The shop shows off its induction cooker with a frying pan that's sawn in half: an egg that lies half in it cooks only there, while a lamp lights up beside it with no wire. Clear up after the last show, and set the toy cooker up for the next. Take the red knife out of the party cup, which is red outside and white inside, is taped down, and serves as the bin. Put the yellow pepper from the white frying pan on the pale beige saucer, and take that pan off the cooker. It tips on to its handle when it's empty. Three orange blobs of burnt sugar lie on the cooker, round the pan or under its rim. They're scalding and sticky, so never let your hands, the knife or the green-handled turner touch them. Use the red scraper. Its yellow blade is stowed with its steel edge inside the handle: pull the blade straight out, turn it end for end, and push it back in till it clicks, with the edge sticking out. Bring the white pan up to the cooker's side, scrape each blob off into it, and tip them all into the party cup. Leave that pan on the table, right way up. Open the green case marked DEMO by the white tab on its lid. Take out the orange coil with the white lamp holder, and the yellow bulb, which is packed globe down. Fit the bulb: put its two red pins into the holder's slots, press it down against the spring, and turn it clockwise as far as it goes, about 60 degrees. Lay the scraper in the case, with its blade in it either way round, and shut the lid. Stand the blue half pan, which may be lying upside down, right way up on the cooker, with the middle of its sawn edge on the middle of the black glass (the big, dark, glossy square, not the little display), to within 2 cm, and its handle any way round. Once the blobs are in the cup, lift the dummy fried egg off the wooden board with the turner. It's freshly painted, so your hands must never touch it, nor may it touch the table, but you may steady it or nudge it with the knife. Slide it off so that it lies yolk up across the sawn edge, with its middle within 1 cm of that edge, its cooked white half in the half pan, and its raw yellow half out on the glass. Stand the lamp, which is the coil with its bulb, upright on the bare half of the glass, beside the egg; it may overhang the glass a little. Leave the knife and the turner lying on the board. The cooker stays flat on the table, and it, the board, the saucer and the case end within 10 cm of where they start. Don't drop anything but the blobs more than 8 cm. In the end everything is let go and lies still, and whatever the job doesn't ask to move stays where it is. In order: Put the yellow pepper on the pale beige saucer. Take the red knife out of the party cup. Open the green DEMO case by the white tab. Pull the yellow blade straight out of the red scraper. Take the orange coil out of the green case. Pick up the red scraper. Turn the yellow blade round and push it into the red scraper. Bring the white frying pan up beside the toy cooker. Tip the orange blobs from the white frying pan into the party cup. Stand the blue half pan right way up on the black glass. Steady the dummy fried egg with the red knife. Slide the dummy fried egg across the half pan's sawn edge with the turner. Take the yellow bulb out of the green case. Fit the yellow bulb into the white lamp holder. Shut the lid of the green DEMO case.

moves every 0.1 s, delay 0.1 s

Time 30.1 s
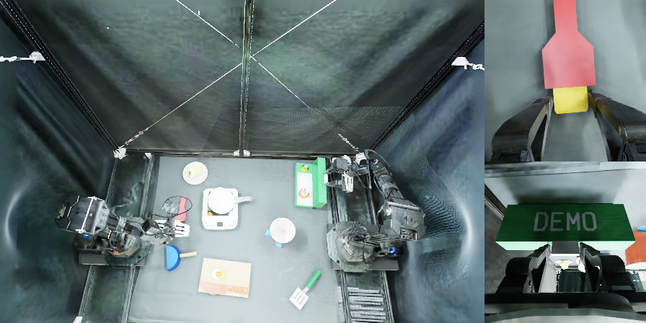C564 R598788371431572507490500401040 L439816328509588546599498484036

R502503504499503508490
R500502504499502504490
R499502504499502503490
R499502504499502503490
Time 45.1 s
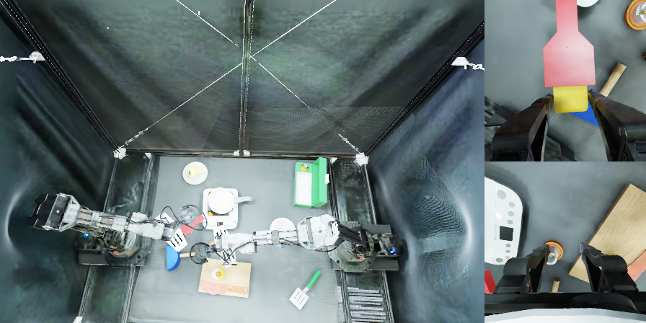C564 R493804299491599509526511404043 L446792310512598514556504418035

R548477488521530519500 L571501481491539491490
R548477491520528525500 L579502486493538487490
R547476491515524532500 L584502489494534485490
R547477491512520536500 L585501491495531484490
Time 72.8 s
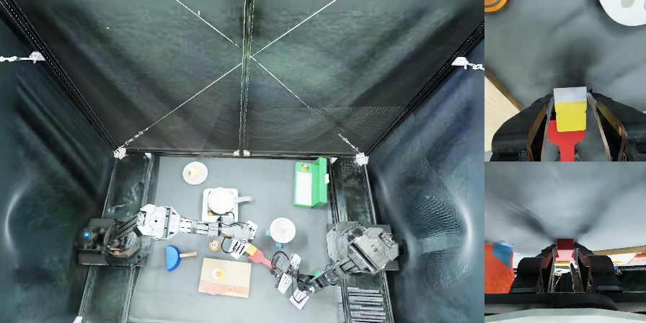C564 R537815285436567538447498415022 L511813305501600500554499584036

L498503496
L498503497
L498502497
L498501497
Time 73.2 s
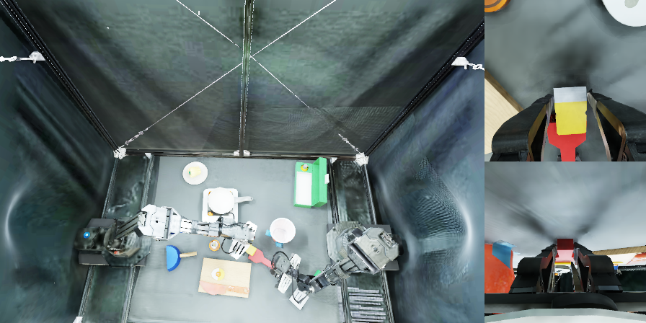C564 R537815285436567538447498415022 L511814304501600500554499584036

L498501497
L498501497
L498501497
L498501497
L498501498
L498501499
L498501499
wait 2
L494500503
L487500507500499499490
L483499510
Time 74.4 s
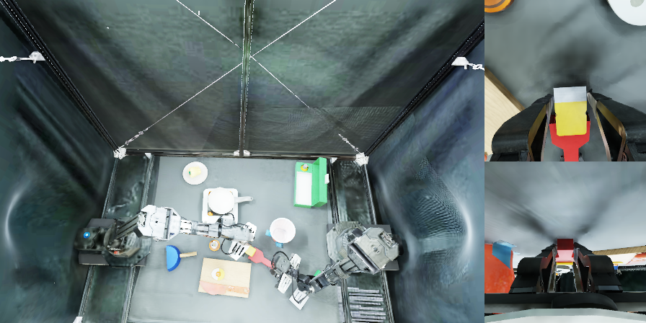C564 R537815285436567538447498415022 L510814303500600500555500584036

L485496513
L492493513500498498490
L494493514500497498490
L496493515500497498490
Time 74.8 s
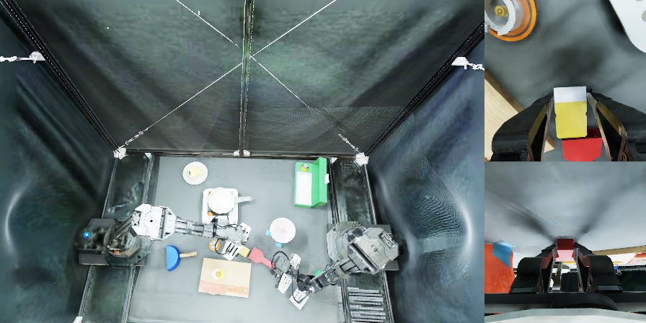C564 R537815285436567538447498415022 L504816303499600500555501583035

L496494516500497497490
L497494517501497497490
L499497516501497498490
L500500515500497499490
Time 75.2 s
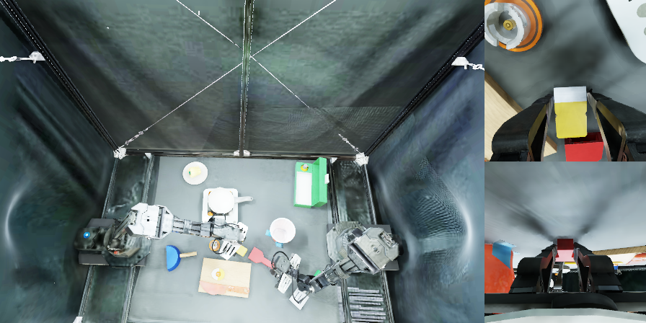C564 R537815285436567538447498415022 L502816304500600500555500583035

L500501515
L500501516
L500501515
L500501515
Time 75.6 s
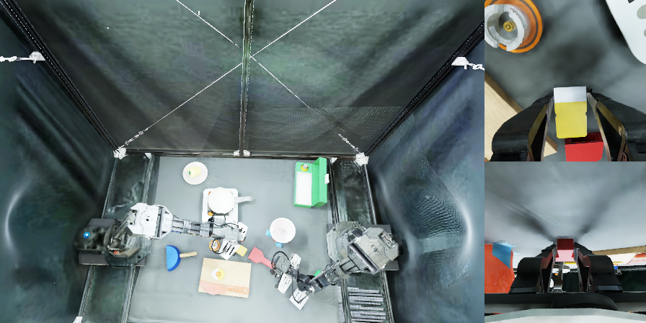C564 R537815285436567538447498415022 L502816304501600500555500583035

L500501516
L500501516
L500501516
L500501516
L500501516
L500501516
L500501516
L500501516
L500501516
L500501516
L500501516501497499514
L500501516501497499508
L500501515501497500506
L500501515
L500501515
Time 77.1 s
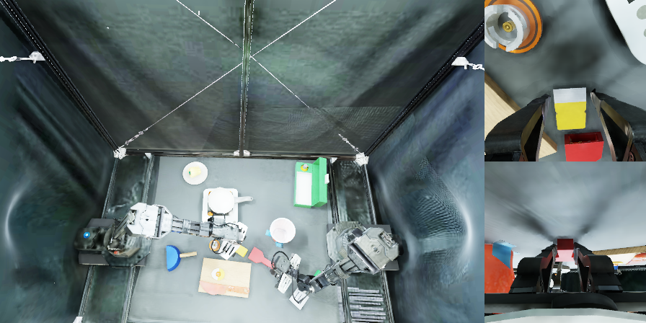C564 R537815285436567538447498415022 L502816304501600500555500583043

L500501515
L500501515
L500501515
L500501515
L500501514
L500501514
L500501514
L500501514
L500501514
L500501514
L500501514
L500501514
L500501514
L500501514
L500500511500497500460
L500500508500498500460
L500499503500498500466
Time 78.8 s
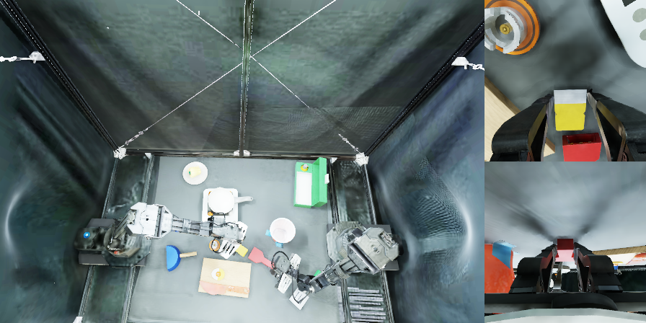C564 R537815285436567538447498415022 L502816305501600500555499584036

L500499502500498500466
L500499502500498500466
L500499504
L500499504
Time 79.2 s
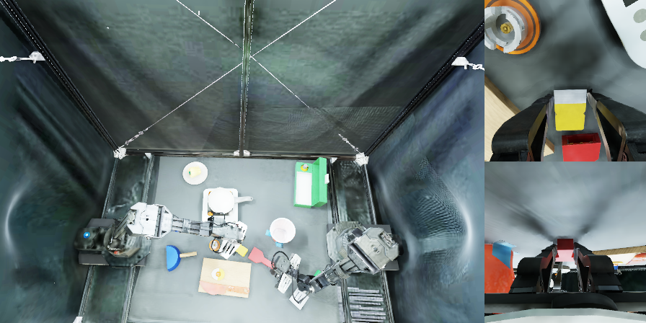C564 R537815285436567538447498415022 L502816305501600500554499584036

L500499504
L500499504
L500499504
L500499503
L500499502
L500499502
L500499502
L500499502
L500499502
L500500502
L500499502
L500500502
L500499502
L500499502
L500499502
L500500502
L499495504
L499490505
L498490510500498499490
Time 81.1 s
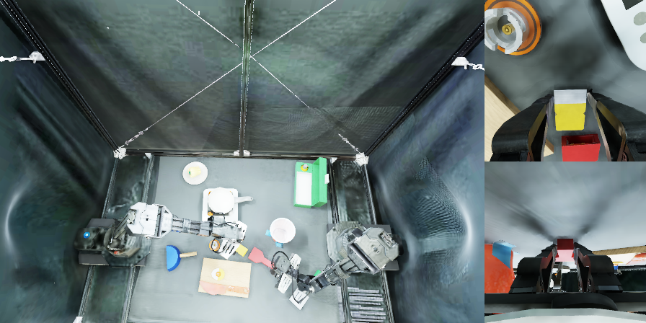C564 R537815285436567538447498415022 L501816305500600500553500585036

L499492512
L502492509499499498490
L506494503
L510496498
